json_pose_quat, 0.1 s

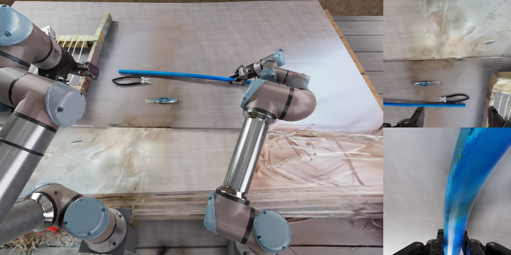R 877 -226 56, 16 69 -71, -98 3 -18, 26. L 377 340 526, 47 0 -88, -1 100 0, 88. Camera -140 -29 1063, 55 2 -84, 6 -100 2
{"right": {"position": [0.877, -0.226, 0.056], "rotation": [0.327, -0.667, 0.640, 0.196], "gripper": 0.026}, "left": {"position": [0.377, 0.340, 0.526], "rotation": [0.243, -0.002, 0.970, 0.001], "gripper": 0.088}}

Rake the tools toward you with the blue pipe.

{"right": {"position": [0.865, -0.274, 0.096], "rotation": [0.362, -0.616, 0.672, 0.193], "gripper": 0.000}}
